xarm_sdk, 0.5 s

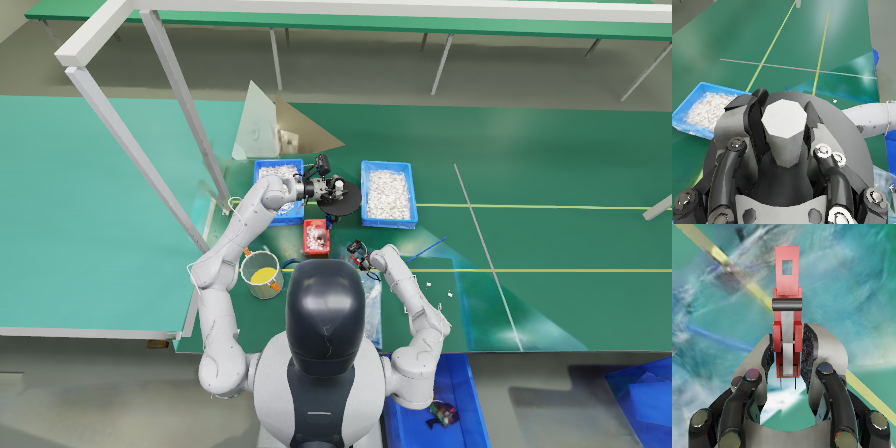R 536 -168 76, 30 31 -90, 71 -70 -1, 24. L 574 -56 593, 26 -94 -21, -96 -27 0, 27. Camera -108 -20 1408, 55 -1 -84, 2 -100 2
right.set_servo_cartesian([535.7, -167.6, 75.9, -179.5, -25.6, 45.0])
right.set_gripper_position(168)
left.set_servo_cartesian([574.3, -55.5, 592.8, 179.0, -78.0, -73.6])
left.set_gripper_position(189)

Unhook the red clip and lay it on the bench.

right.set_servo_cartesian([537.0, -163.4, 38.8, -179.0, -23.7, 45.2])
right.set_gripper_position(0)
left.set_servo_cartesian([574.3, -55.5, 592.9, 179.0, -78.0, -73.5])
left.set_gripper_position(0)
